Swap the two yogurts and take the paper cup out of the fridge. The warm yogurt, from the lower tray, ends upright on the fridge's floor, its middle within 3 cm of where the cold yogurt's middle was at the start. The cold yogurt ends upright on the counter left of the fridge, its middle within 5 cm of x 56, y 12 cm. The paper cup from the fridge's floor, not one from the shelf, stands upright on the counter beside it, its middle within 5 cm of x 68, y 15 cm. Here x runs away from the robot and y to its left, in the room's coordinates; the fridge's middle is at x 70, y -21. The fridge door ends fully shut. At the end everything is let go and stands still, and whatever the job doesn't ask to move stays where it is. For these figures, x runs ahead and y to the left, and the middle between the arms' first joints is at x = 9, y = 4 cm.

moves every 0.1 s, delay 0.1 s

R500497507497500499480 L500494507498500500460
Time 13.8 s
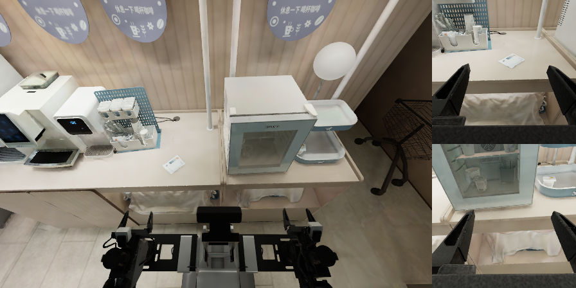C550 R581688313497502600600509502092 L417684309499499600600503501091

R501495515493501499480 L499489514495499500460
R502496526489501498489 L498487525492499500460
R503499533486501498500 L498485533491499500471
R504500542485501497500 L505486541490503500483
R506498547485501496500 L509488545490505500494
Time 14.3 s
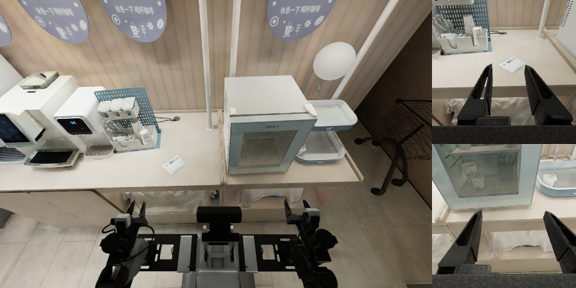C550 R581684323498514599600505501073 L417676319499505600600503501034

R514495555486501496500 L520487547492512501500
R522490561488501497500 L532485549493518501500
R537494564490502498500 L545485549494524501500
R545497564492501498500 L554484548496527501500
R556508558493502500500 L559491546496528501500
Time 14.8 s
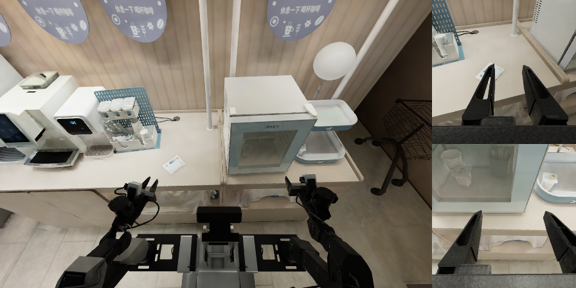C550 R590680350498532595600497503073 L432668342527515595596502472031

R560513553495501501500 L561497544497529501500
R566523544496502502500 L564508540496529501500
R568527537497502502500 L564514538496528501500
R568534529497502502500 L564520533497527501500
R568537524498501502500 L563523530498525500500
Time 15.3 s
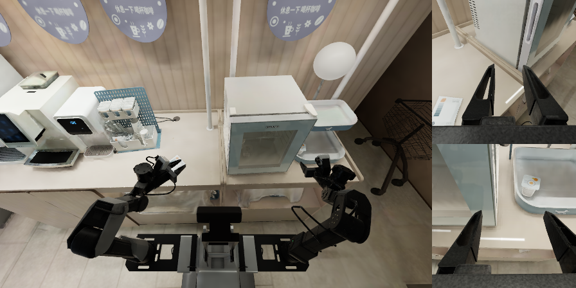C550 R617688372497538592600497504073 L463667360569519570571501429031

R558540527500500503500 L560523526498522501500
R549542532501498503500 L556521526498519501500
R530543544501495502500 L553515526499517500500
R519543554501493501500 L551513528499515500500
R508539556501492501500 L545512525500513501500
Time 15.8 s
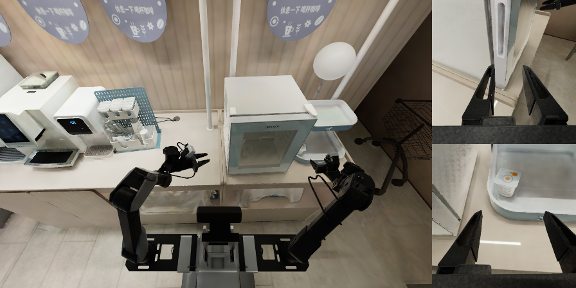C550 R639706389492537592600499509073 L490675373589520541542500409031

R503536553501491501500 L540510522500511501500
R501526537501494501500 L527507515500508500500
R502517524501496501500 L518505510500505500500
R501509511 L508504505
R502503505 L503503502
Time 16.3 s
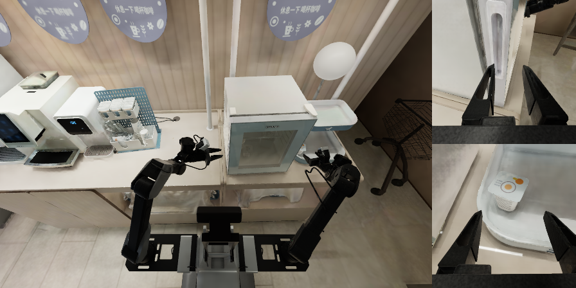C550 R640718408482536592598499520073 L505678381594520528529500404031

R501503500 L500503500
R500503499 L500503500
R500504499 L500503500
R500504499 L499503501
R500504499 L499504501
R500504499 L499503501
R500504499 L499504501
R500502499 L499503500
R500502499 L499503501
R500502499 L499503501
R500502499 L499503501
R501505502497498500495 L503504502
R502508505494496499495 L507504503
R504508508492493498500 L513505503
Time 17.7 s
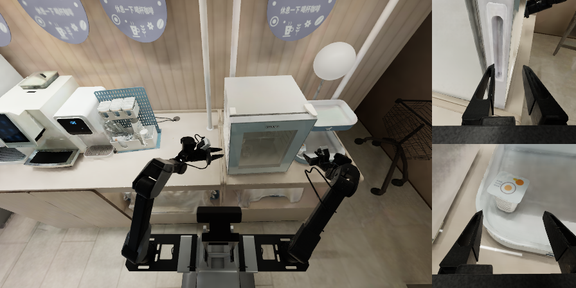C550 R640719409480538591598498522070 L506678381594520528528500404031

R504510509491491498500 L516504503
R504509511491491499500 L515504502
R503509512491492499500 L514503502
R499511516494493499500 L513502502
R496514519495495499500 L512502501
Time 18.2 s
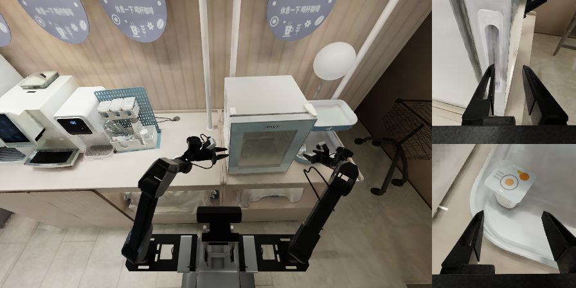C550 R641723413470551580593498536068 L513678382594520527528501404031

R492520524497497500500 L509502500
R489522527 L506502501
R489521525 L503502501
R490518521 L502503500
R495512513 L502503499
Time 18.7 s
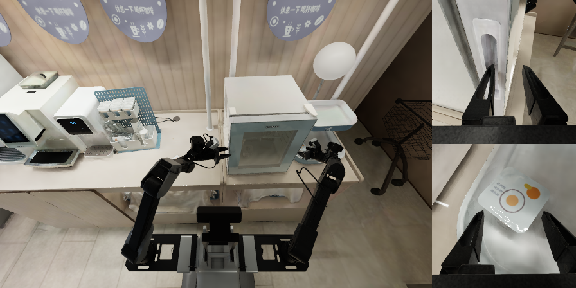C550 R637731424467554578591499540068 L515678383594520528528501404030

R498508508 L502503499
R500505503 L502503499
R500502501 L502503499
R500502500 L502503499
R500503499 L502503499
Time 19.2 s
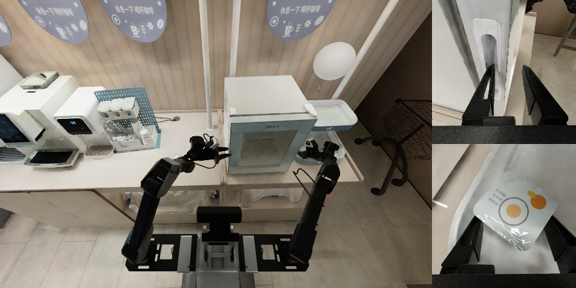C550 R636733427466554577591499541068 L516678383594520528528501404030

R500503500 L502503499
R500503500 L502503499
R500503499 L502503499
L502503499
R501503499 L502503499
R501502500 L502503499
R501502500 L502503499
L502503499
R500504499 L502503499
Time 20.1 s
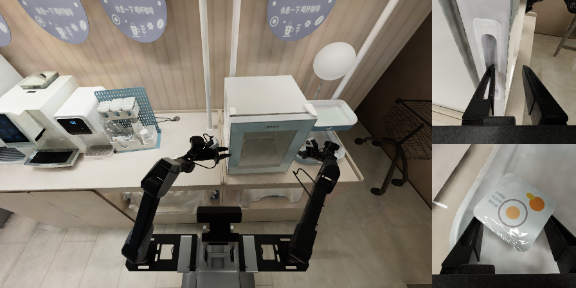C550 R636732427467553578591498541068 L516678383594520528528501404030

R500504499 L502503499
R500505499 L502503499
R500507499 L502503499
R500506499 L502503499
R500504499 L502502499
R501503499 L502503499
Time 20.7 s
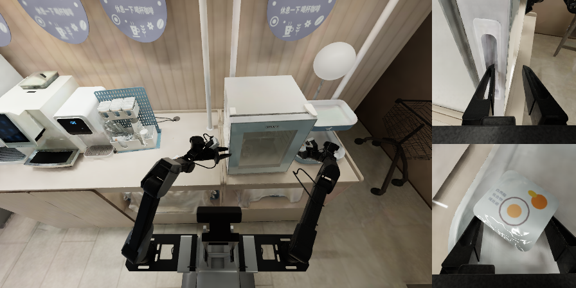C550 R636733427467553578591499540068 L516678383594520528528501404030

R501503499 L502503499
R501503499 L502503499
R501503500 L502503499
R501503500 L502503499
R501503499 L502503499
R500503499 L502503499
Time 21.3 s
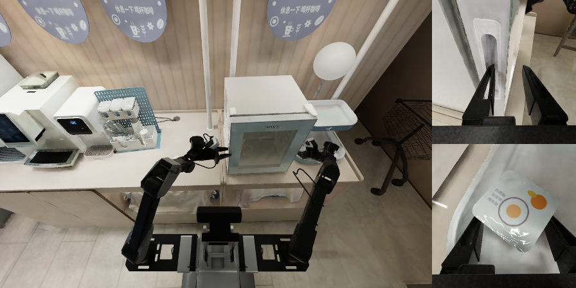C550 R636733427467553578591498540068 L516678383594520528528501404030

R500502499 L502503499
R500503499 L502503499
R500503499 L502503499
R501503499 L502502499
R501503499499501500466 L502502495
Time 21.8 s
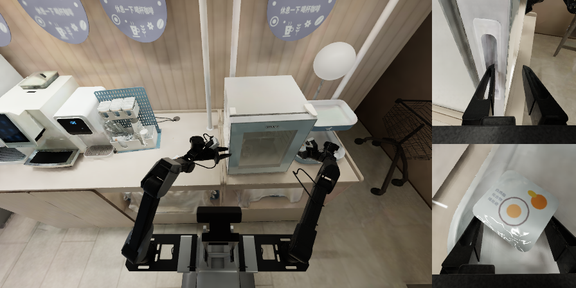C550 R636733427467553578591498540068 L516678383594520528528501404030

R501503499499501500466 L503502491
R500500498499500500478 L504500483
R501497498499500500478 L505498476
R503485494499500501478 L506498468
R506474490 L508498464
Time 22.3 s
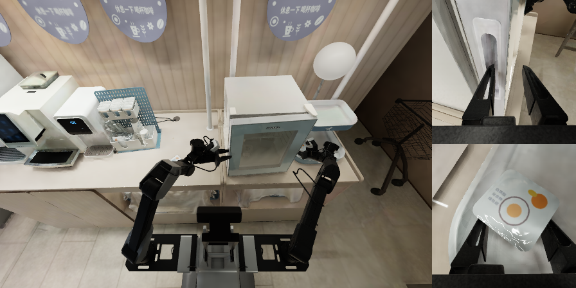C550 R636733427466555577592500540057 L516678378593520530531501405030

R512460483 L510499459500503500500
R519450478503501499490 L512499457500503500500
R525455467 L513499457500504500500
R527464459 L514499458500504500500
R522479462 L512499468499503500500
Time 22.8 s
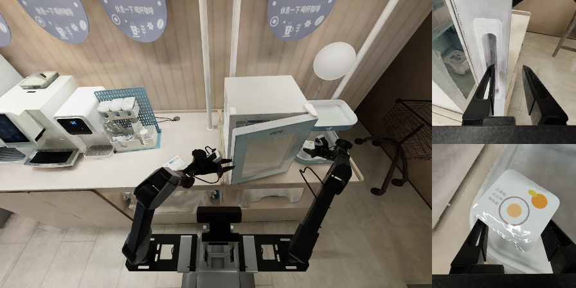C550 R641716417466554577591498541057 L519678363593520531531501405030

R517488471 L510500476499503500500
R507495485 L507500487
R501498495 L505500493
L504500495
L504500496
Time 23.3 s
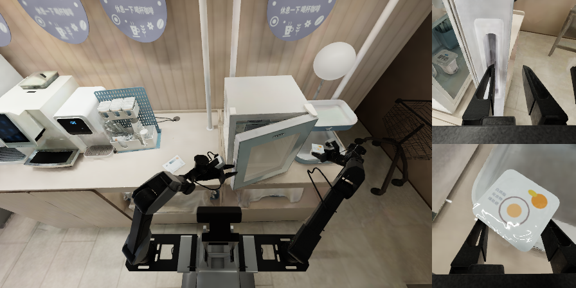C550 R647712407467555577592499539057 L521678356593521529530500405030

L503500496
L503500496
L504500496
L504500496
L503500496
L503500496
L503500496
L503500496
L504500496
R500498496500502500490 L504500496
R500496491500504500490 L503500496
R499492482499507500490 L503500496
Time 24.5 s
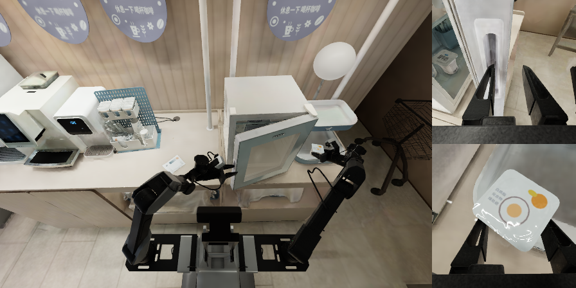C550 R647712406468554578592499539057 L521678356593521529530500405030

R498491476499509499490 L504500496
R497489467500512499490 L504500496
R496488461500514500490 L503500496
R493486453499516501490 L503500496
R493484448499518500490 L504500496
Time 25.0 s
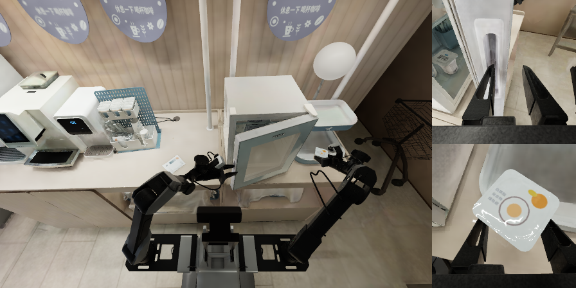C550 R645706393483554582598499521057 L521678356593521529530500405030

R484480448500518500490 L495500493
R476477450499517500490 L487500491
R461475457498513500490 L478498500501503499500
R450472464498509500490 L472493514502502498500
R441473467499506500490 L472493538502501498500
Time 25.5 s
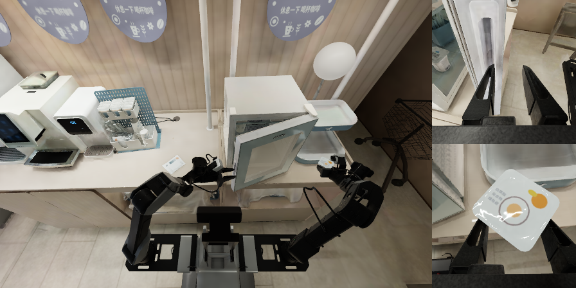C550 R635696369506557582600501492057 L518680353595521524524499403030

R439477465499505500490 L476493551501503497500
R440485459500504500490 L491495554501502497500
R442490454500504500490 L502497549501501498500
R449498447501505501490 L522495522502502498500
R454502444503505501490 L535493501502502498500
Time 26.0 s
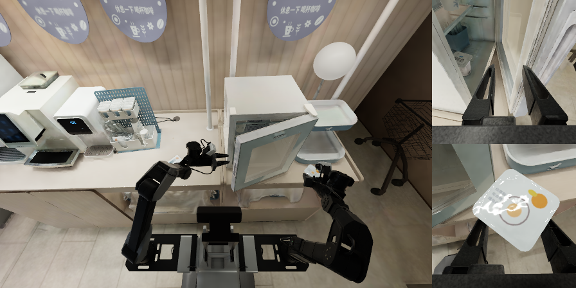C550 R608687350514557581598502482057 L514678373597517520520499402030

R466503445503505501490 L539492471502504498500
R473499449503503500490 L535492454502506497500
R482487453 L534493441501508496500
R485478455 L534492441501508496500
R483472458503495500490 L535493447501507496500
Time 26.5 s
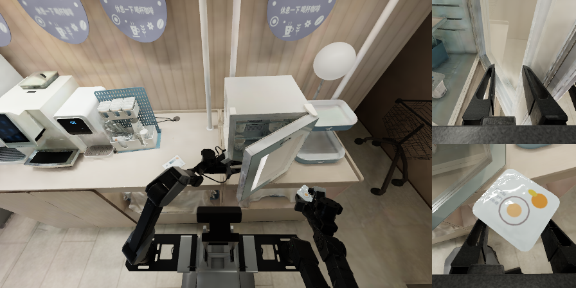C550 R594687324518556580597504475057 L532678357598513512513499401030

R478471459503489499490 L537494451501507495500
R474475459502482499490 L542494456502507495500
R470478461502475498490 L545498459501507496500
R471483461502467498490 L548497466501507496500
R478486458502468498490 L548496471501507496500
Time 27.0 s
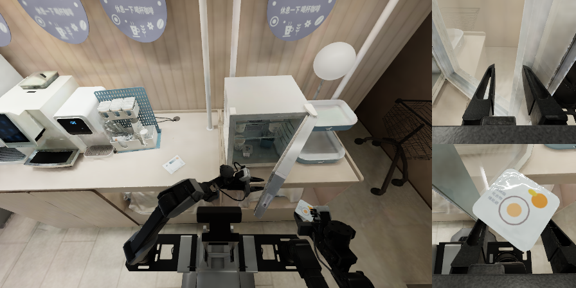C550 R581677303495556583600503504056 L553677335600507501501500400030

R487490460502468499490 L549496478500506496500
R496492465502474499490 L550497482500506495500
R500495475502480499490 L543496489501504496500
R502496485501488500490 L534497494501503497500
R502497494501494500490 L505492509501499499500
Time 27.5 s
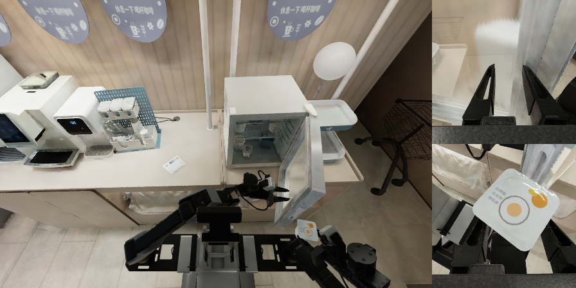C550 R577675287461555574589501546056 L576677323600502491491500400030

R501498499 L481490522501495501500
R500498500 L453488534500490503500
R500498501 L435483540501488503500
R501498501 L424487533501487505500
R501498501 L421491525501488505500
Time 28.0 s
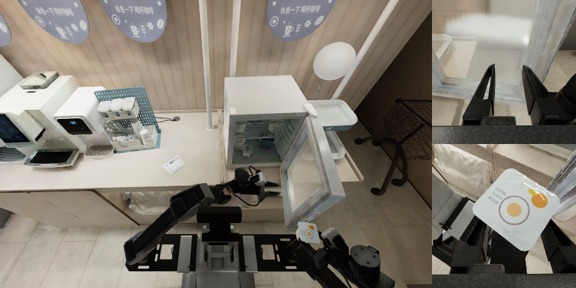C550 R577674285458554573587500550056 L562676332600507501501499400030

R500498501 L421496519501488505500
R500498501 L422498519501489505500
R501498502 L425500526501489505500
R500498501 L427501535501489504500
R500498501 L427502537501489503500
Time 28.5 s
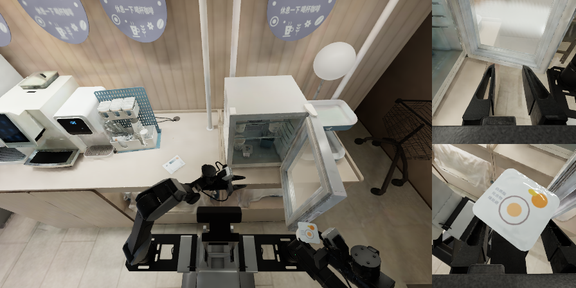C550 R577674285458554573587500550056 L528677341597517518518500402030

R501498502 L426503536501489503500
R500498502 L424502530500488503500
R500498501 L422502525500488503500
R500498501 L420503516500488503500
R500498502 L420505510499487502500
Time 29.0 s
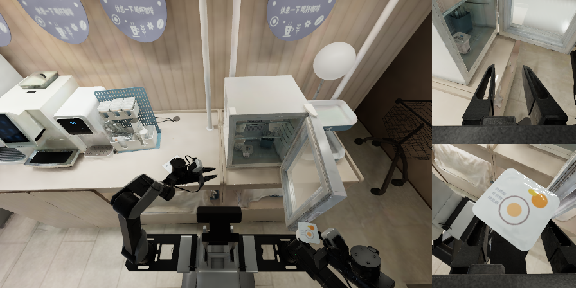C550 R577674285458554573587500550056 L494681354592523533534502406030

R500498502 L422505500498487501500
R500498502 L424506495499487501500
R501498501 L443503492499490500500
R500498501 L460502493499492500500
R500498501 L480499495500496500500
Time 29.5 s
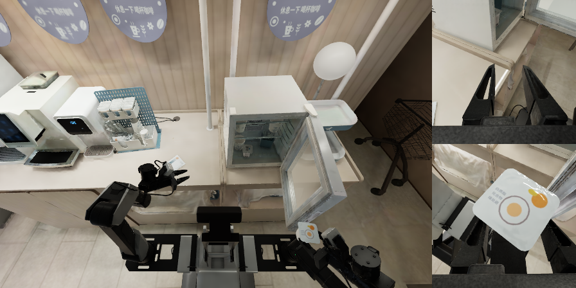C550 R577674285458554573587500550056 L462684354584526548550500413030

R500498501 L490498498
R500498501 L496497499
R501498501 L496497499
R501498501 L497497500
L497497500
L496497500
L497497500
L497497500
L497497500
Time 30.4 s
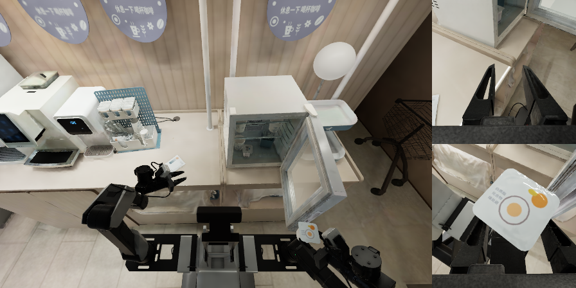C550 R578674285458554573587500550056 L460685353583527549551499414030

L496497500
L497497500
L498497500
L498498499
L498498499
L498498500
L498497500
L498498500
L498498500
L498498500
L498498500
L498498500
R491501507500493499490 L498498500
R483501514500486499490 L498498500
R469505523499482498490 L498498500
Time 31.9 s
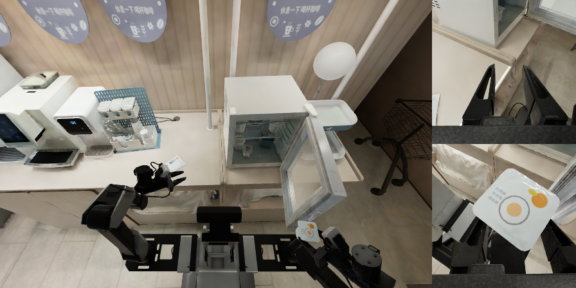C550 R576673287454553572584500554056 L459685353583526549551499414030

R460507529499482498490 L498498500
R454513537499488498490 L499498500
R451517541499493498490 L499498500
R455526542498498498490 L499498499
R459531540 L499498500
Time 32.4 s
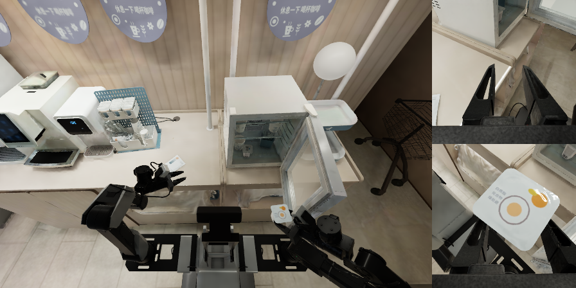C550 R555675304441552562572498570056 L459685353583526549551499414030

R467535537497502498490 L499498500
R474535536497504498490 L499498500
R486531543496513498490 L499498500
R495527550495520498490 L499498500
R505521559496526499490
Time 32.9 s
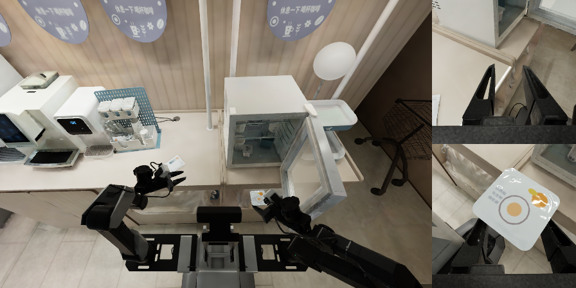C550 R542688324449554566579499561056 L459684353583526550552499414030

R513519565496531499490
R521523567497534499490
R524525567498534499490
R530532562499534499490
R534535558500533499490
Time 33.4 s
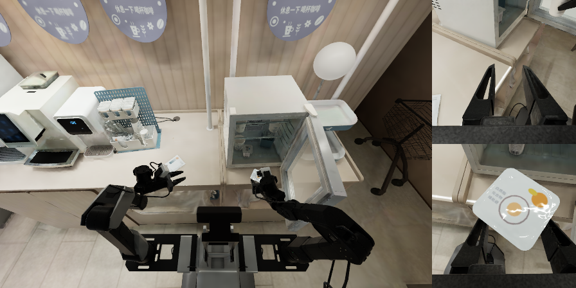C550 R550698355491557582599501511056 L459684353583526550552500414030

R539541549500531499490
R541544544501530498490
R537547534501523498490
R530548528501517499490
R523547519500510499490
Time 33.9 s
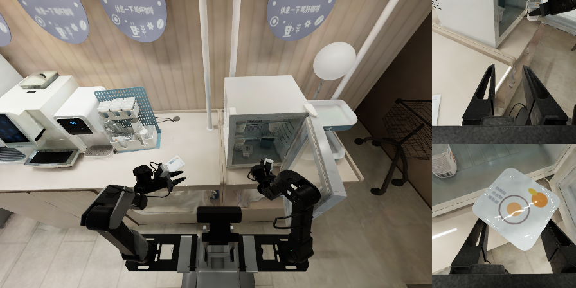C550 R567718378530555578593500464056 L459684353583526550552500414030

R516544515500505499490
R510535509
R508528504
R504516501
R503509499
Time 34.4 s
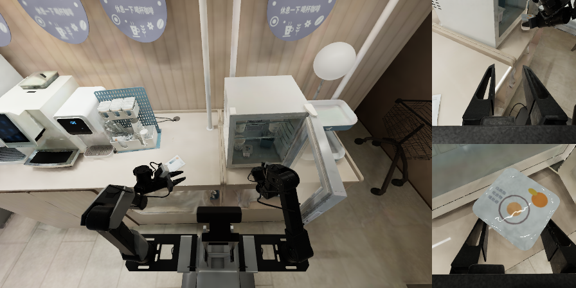C550 R572734384536554576590500457056 L459684353583526550552500414030

R502503498
R502502498
R502502498
R502502498
R502501498
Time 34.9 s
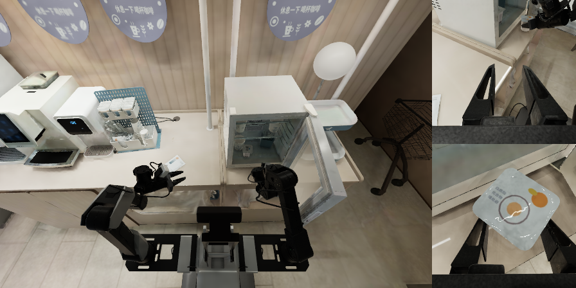C550 R572735384536553576590500457056 L459684353583526550552500414030

R502501498
R502502498
R502502498
R501501498
R501501498
R501502498
R501502498
R501502498
R501501498499500500527
R501501498499500500527
R501502498499500500521
R501501498
R501502498
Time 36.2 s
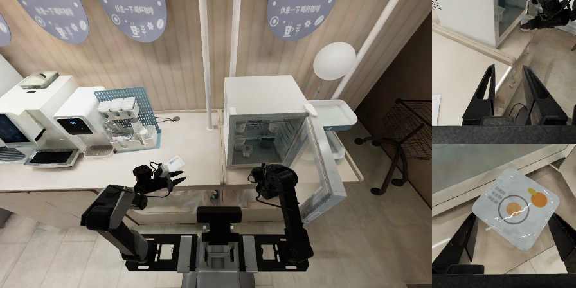C550 R572735384536553576590500457082 L459684353583526550552500414030

R501501498
R501501498
R499498495
R497495491
R493486486500498500500
R490481482501497499500
R490476484504494498500
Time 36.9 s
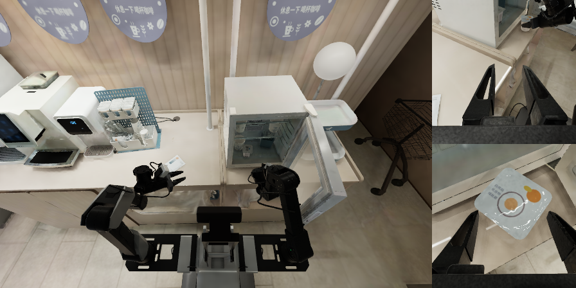C550 R571731381536553577591501458082 L459684353583526550552500414030

R491476488506490497500
R488477501508488497500
R482479512509487497500
R468482527507487498500
R458486535505487499500
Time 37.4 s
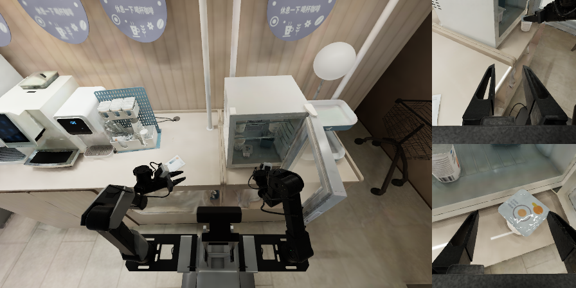C550 R565719382523541588597500474082 L459684353583526550552500414030

R453487539504488500500
R456489537503490500500
R467494527502493500500
R477496518502495500500
R489500508
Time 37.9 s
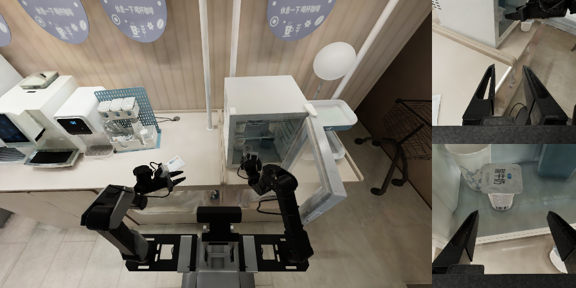C550 R546714397509535593600501490082 L459684353583526550552500414030

R495502502
R498502499
R498502499
R498502499
R498502499
R498502499
R499502499
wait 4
R499507510498501499500
R499513520497502500500
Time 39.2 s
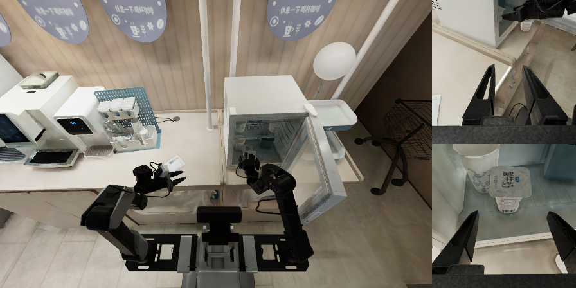C550 R544714399508535593600501492082 L459684353583526550552500414030

R501517530497503500500
R504517534498503500500
R505514531
R504510526
R503506517
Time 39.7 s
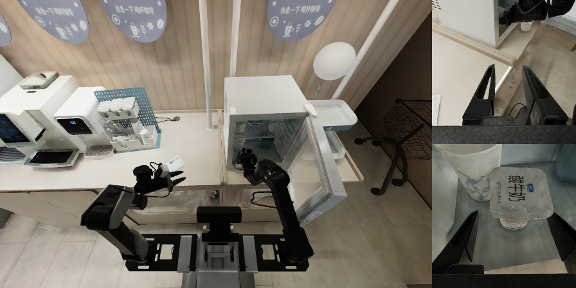C550 R544721411510538592599500489082 L459684353583526550552500414030

R503503511
R502501505
R502500503
R502500501
hold
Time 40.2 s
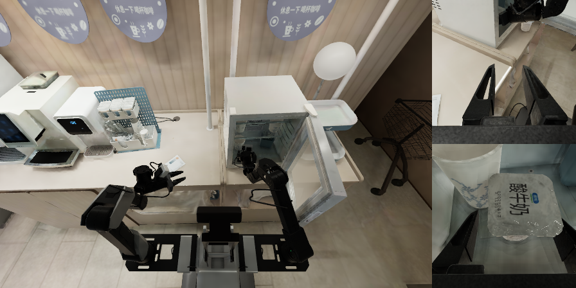C550 R544723415510538592599500489082 L459684353583526550552500414030

R502500501
hold
R502499501
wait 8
R500500500500500500460
R500500500500500500460
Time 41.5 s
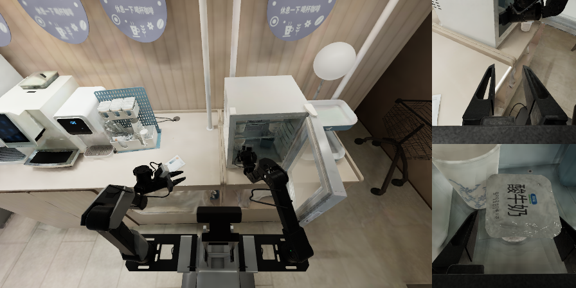C550 R545723415510538592599500489075 L459684353583526550552500414030

R500500500500500500460
R500500500500500500479
R500500500500500500483
R500500500500500500483
R500500500500500500483
R500500499
R499499498
R498494493
R497490487500499500490
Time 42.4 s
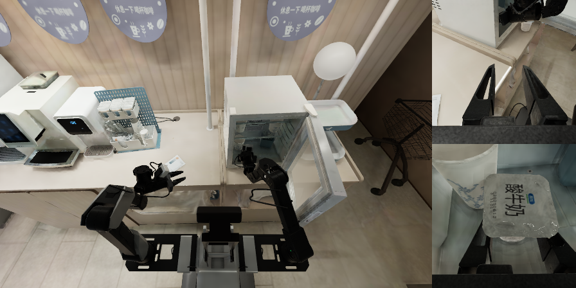C550 R545723415510538592599500489046 L459684353583526550552500414030

R494483473500496500490
R490476463501494501490
R487474458502492502490
R488477457502491501490
R492485466501493500490
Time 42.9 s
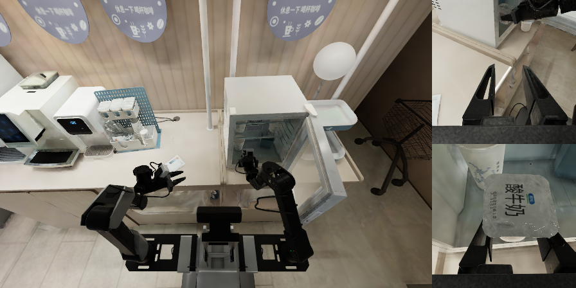C550 R542716400503540592600500497046 L459684353583526550552500414030

R495490477501496500490
R497493490
R497494496
R498495499
R498494500
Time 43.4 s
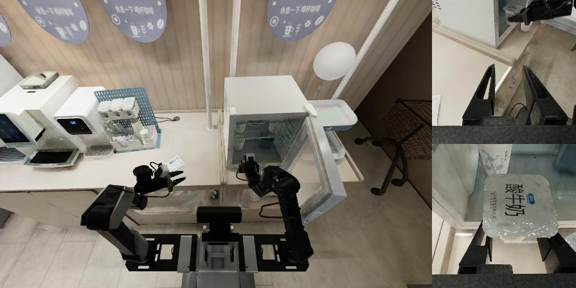C550 R541714392499540591600499502046 L459684353583526550552500414030

R498494500
R498495500
R498495500
R498495500
R498495500
R498495500
R498495500
R498495500
R498495500
R499496500
R500498500
hold
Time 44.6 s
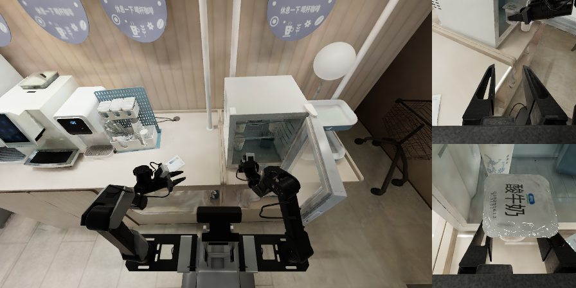C550 R540713392498539592600499502046 L459684353583526550552500414030

hold
R487499489500492500490
R474499478500483501490
R454501472500474500490
R445504473500470500490
